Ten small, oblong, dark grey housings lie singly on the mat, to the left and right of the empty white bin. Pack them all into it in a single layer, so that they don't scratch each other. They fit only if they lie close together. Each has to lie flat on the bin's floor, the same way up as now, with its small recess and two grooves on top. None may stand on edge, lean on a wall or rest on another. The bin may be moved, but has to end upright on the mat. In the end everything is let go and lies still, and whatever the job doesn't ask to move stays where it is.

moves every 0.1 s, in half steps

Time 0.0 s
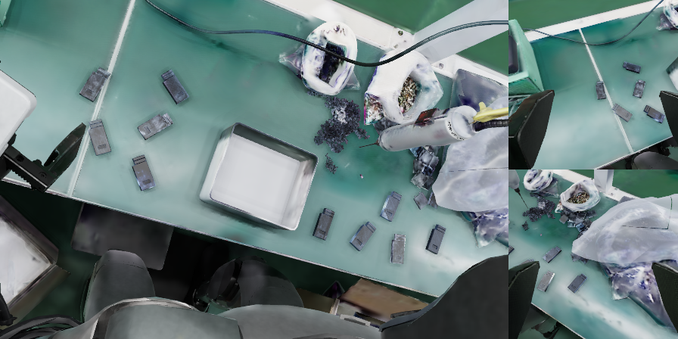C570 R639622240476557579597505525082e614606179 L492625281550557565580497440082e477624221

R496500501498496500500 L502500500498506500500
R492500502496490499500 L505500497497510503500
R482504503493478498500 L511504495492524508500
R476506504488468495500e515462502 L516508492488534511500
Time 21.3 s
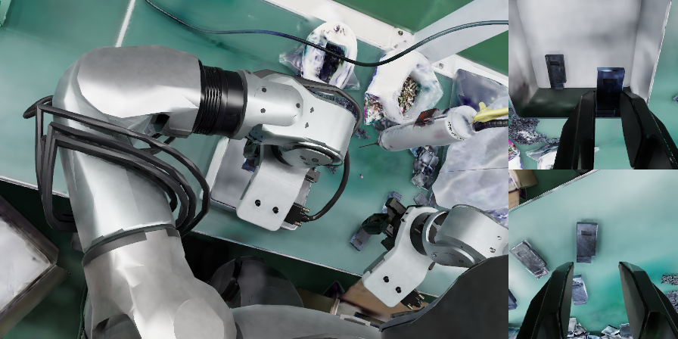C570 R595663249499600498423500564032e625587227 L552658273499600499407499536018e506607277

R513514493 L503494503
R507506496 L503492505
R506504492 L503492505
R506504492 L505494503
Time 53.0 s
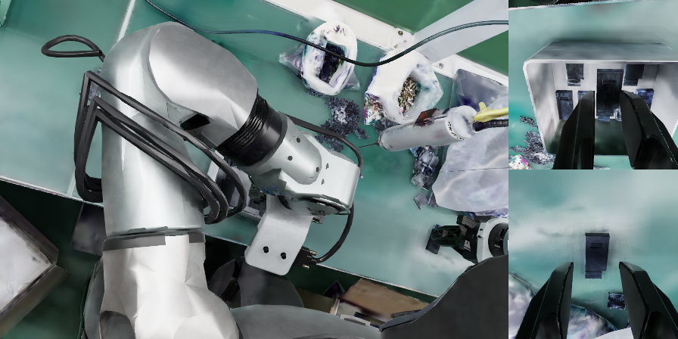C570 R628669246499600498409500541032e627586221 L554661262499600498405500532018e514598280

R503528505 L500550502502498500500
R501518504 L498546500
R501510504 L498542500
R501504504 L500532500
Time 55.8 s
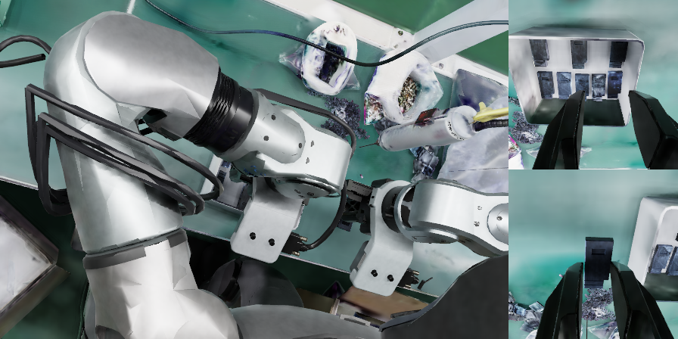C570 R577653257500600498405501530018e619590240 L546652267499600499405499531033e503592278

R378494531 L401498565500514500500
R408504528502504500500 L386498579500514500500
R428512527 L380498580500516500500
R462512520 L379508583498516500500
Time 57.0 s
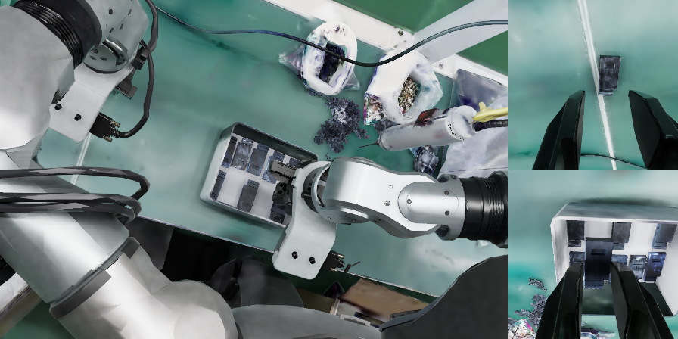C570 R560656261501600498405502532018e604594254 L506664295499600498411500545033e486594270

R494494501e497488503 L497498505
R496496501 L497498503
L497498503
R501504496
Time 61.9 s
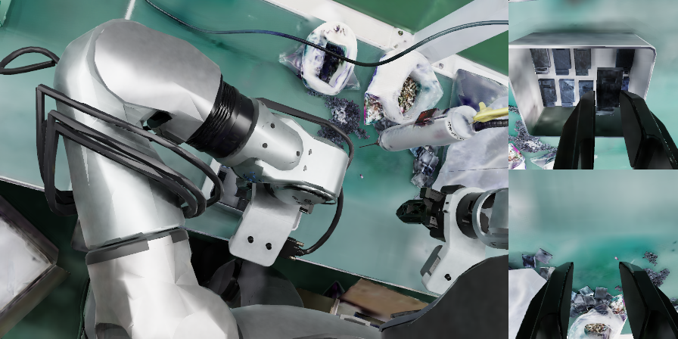C570 R601650255500600499405500532032e625581224 L549656265499600500406499534018e506597279

L499502496
hold
hold
hold
hold
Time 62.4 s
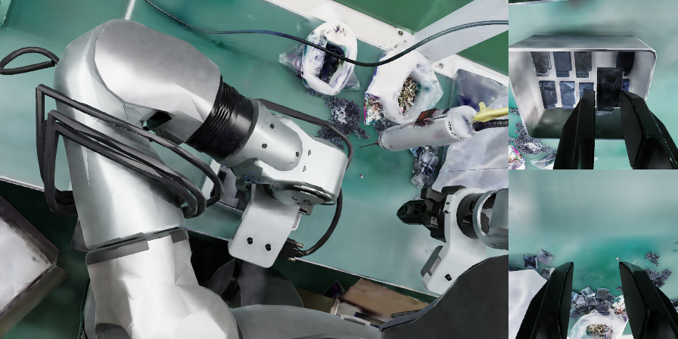C570 R602650255500600499406500533032e626581224 L549656264499600499406499534018e506597279

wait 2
L500506500
L500514500
L502526501
L501538504502498500500
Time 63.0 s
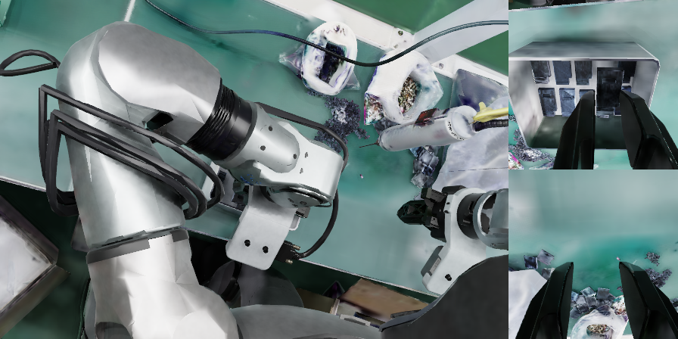C570 R602650255500600499406500533032e626581224 L549659263499600497406500534018e507599279

L501542504
L499544504
L501540504
L499536504
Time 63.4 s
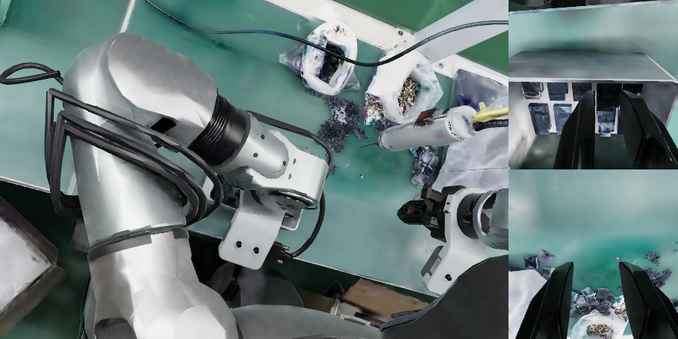C570 R602650255500600499406500533032e626581224 L549666262499600497406500533018e508603279

L499528504
L499522504
L501514504
L501508504
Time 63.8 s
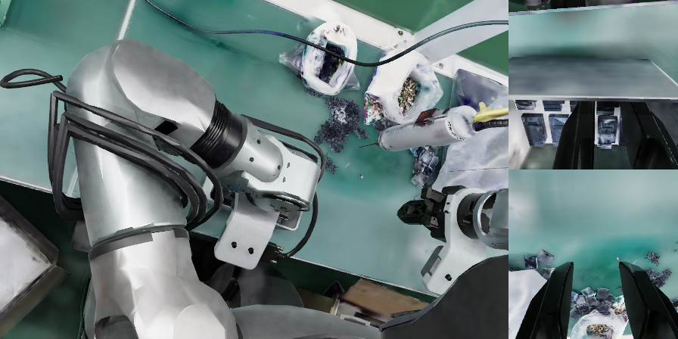C570 R602650255500600499406500533032e626581224 L549669262499600498405500533018e508605278

L501504504
L501502504
L501502504
hold
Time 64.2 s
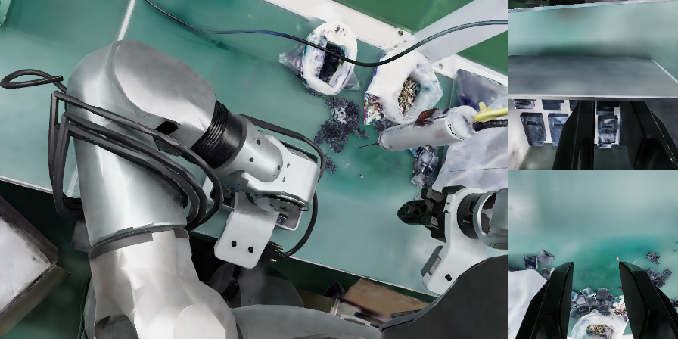C570 R602650255500600499406500533032e626581224 L549669263499600499405499533018e508605278

L500502500502500500514
hold
hold
L500498498500500500492
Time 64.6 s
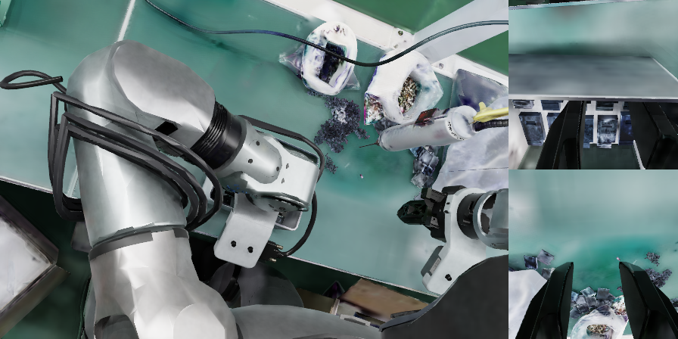C570 R602650255500600499406500533032e626581224 L549670263499600499405499532029e508605278

L500498498500500500491
L500500500500500500494
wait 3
L500496502
L500492500
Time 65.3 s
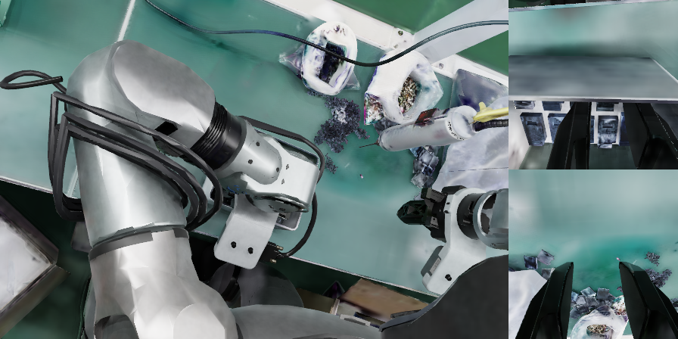C570 R602650255500600499406500533032e626581224 L549669263499600499405499532022e508604278

L500474500
L502454500
L500424498
L501404496
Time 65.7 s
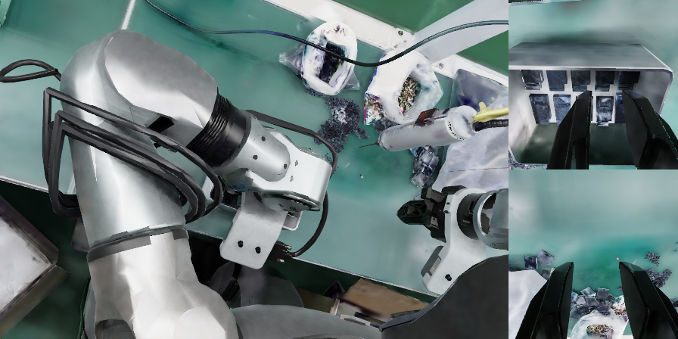C570 R602650255500600499406500533032e626581224 L549661264499600501405499532022e507600279

L502386500
L503380503
L503402518494500500510
L505428528494502500510
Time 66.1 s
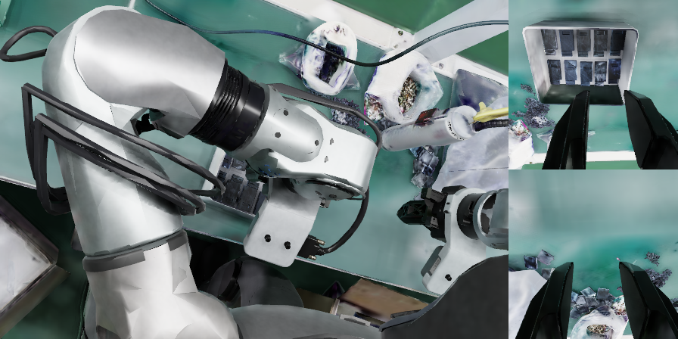C570 R602650255500600499406500533032e626581224 L549642267499600501405499532028e504590279

L506470531496500499506e497466495
L507496527e503476497
L502514514
L500520506
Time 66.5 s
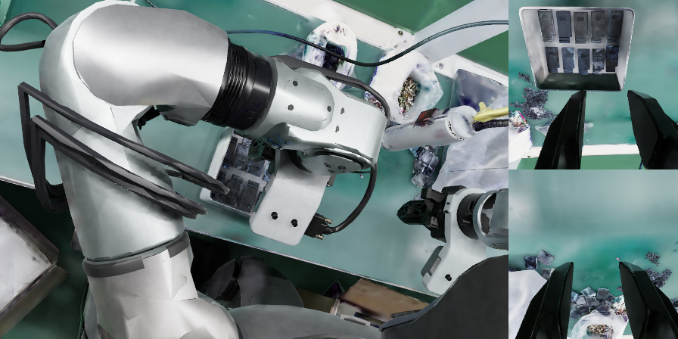C570 R602650255500600499406500533032e626581224 L550641271499600499405499532032e504586278

L501510504
L501504504
hold
hold
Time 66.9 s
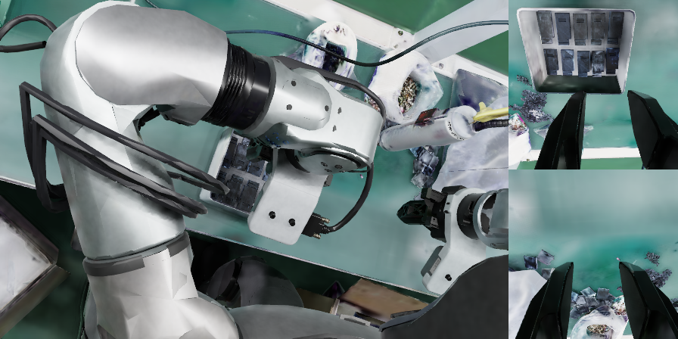C570 R602650255500600499406500533032e626581224 L549642271499600499405499533032e504587278

hold
hold
hold
hold
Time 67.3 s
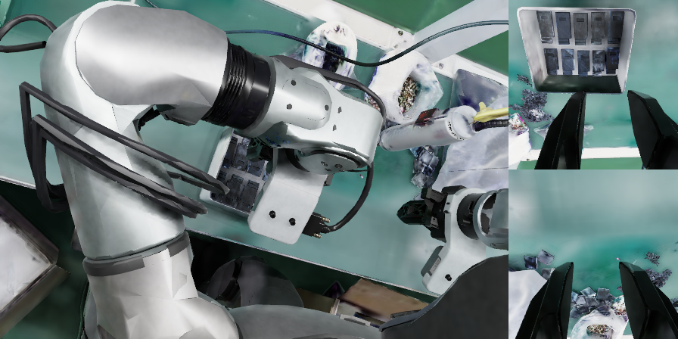C570 R602650255500600499406500533032e626581224 L550642271499600499405499532032e504587278

hold
hold
hold
hold
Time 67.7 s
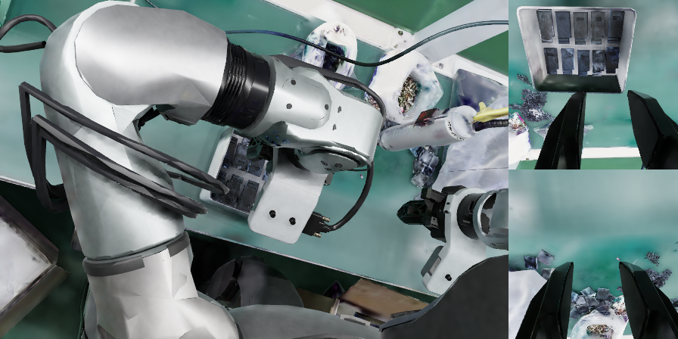C570 R602650255500600499406500533032e626581224 L550642271499600499405499532032e504587278

hold
hold
hold
hold
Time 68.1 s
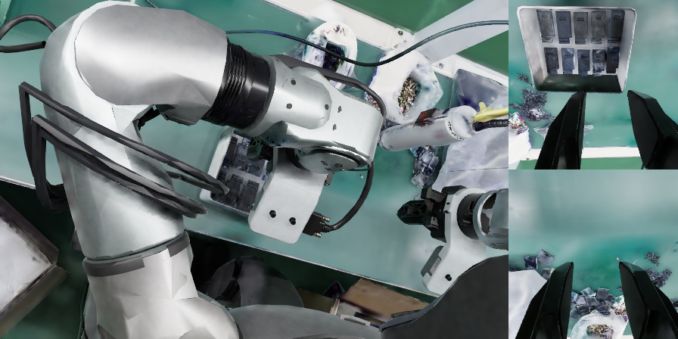C570 R602650255500600499406500533032e626581224 L550642271499600499405500532032e504587278

done
